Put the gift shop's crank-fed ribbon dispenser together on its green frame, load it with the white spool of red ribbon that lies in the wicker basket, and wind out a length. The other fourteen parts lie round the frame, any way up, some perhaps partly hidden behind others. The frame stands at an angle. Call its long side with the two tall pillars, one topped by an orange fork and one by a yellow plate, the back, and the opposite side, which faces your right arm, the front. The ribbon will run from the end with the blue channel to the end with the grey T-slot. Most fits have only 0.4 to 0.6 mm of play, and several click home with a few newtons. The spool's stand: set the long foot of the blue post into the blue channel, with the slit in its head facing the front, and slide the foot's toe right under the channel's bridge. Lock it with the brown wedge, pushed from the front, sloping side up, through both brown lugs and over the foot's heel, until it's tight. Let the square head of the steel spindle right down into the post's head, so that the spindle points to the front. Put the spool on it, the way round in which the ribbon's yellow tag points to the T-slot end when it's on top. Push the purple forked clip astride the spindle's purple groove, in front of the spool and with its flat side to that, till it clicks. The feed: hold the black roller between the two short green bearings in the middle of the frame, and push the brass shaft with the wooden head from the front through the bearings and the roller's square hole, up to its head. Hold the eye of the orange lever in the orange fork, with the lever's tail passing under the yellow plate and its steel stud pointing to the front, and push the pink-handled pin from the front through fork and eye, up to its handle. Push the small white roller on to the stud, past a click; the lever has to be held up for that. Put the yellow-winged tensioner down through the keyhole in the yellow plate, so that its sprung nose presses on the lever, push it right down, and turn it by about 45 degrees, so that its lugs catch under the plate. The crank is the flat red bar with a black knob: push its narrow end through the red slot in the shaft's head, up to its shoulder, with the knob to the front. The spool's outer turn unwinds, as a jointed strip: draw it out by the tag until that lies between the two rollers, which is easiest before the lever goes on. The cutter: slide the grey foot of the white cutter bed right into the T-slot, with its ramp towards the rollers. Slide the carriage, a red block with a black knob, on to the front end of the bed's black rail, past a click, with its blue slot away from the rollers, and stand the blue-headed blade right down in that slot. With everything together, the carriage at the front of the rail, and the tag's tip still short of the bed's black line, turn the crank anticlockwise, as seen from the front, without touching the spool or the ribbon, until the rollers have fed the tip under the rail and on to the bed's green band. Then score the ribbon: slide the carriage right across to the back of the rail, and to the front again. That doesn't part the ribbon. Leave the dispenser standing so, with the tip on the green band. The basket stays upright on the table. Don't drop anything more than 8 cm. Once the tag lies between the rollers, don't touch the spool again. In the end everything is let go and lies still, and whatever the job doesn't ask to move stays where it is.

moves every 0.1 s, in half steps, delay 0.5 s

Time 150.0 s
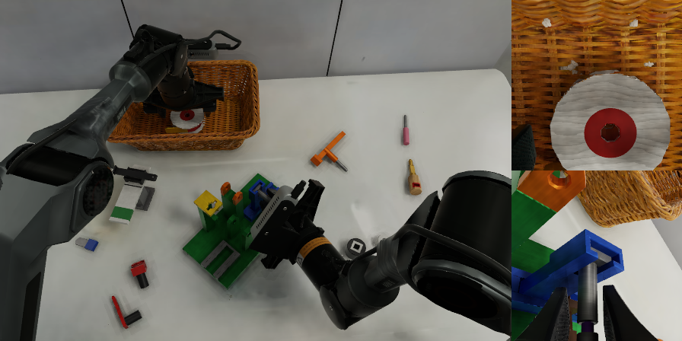C559 R507657331457536582545429555019 L465660381498596528600501504082

L502506504
L502504504
L502504504
L502504504
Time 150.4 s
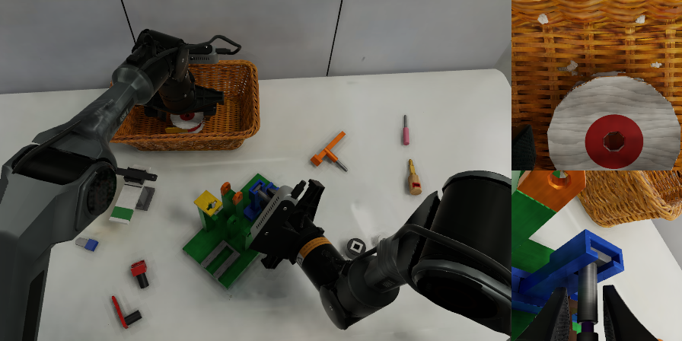C559 R507657331457536582545429555019 L465663381498596527600501504082

L500504504
hold
hold
hold
hold
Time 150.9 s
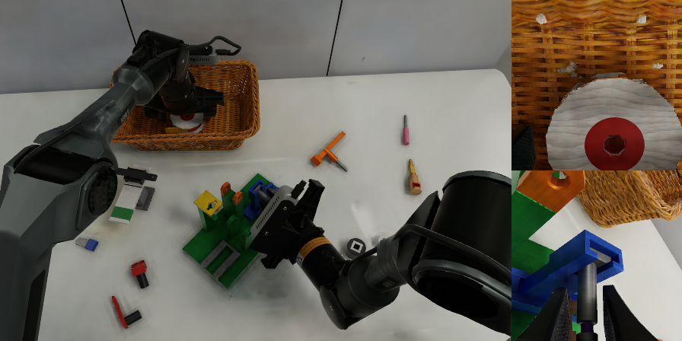C559 R507657331457536582545429555019 L465664381498596527600501504082

hold
L500500500500500500460
L500500500500500500460
L500500500500500500460
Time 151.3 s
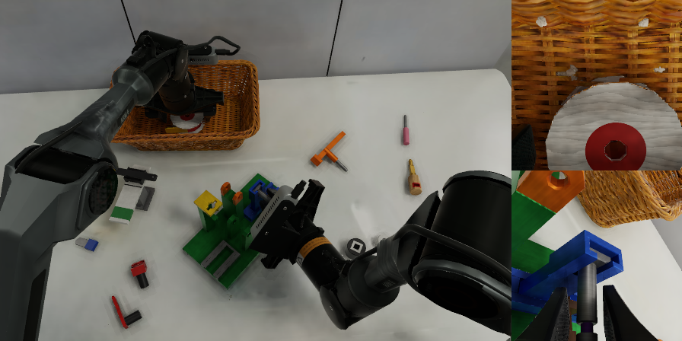C559 R507657331457536582545429555019 L465664381498596527600500504082

L500500500500500500460
L500500500500500500460
L500500500500500500460
R505496488 L502474498
R508492477 L502448496500500498490
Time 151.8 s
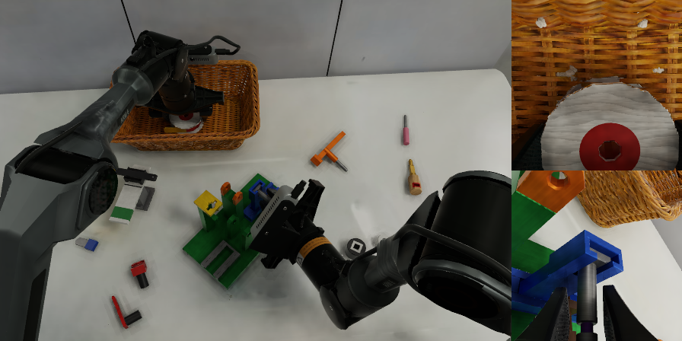C559 R507657331457536582545429555019 L465664382499596527600500504068

R515490469 L517430485501496486490
R521494468 L534418477502492476490
R522496472 L540418473502490470490
R520492476 L543422469501488468490
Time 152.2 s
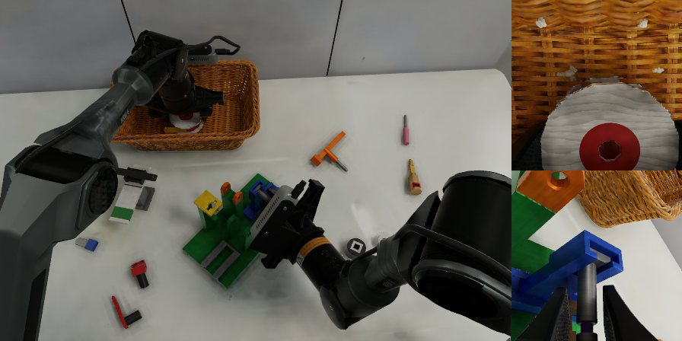C559 R507657331457536582545429555019 L465664382499596527600500504068

R520486478504500498500 L545426465501488466490
R520484482 L541430469503488468490
R519476485504498500517 L543430465501486464490
R521468488504496502517 L547430462499482462490
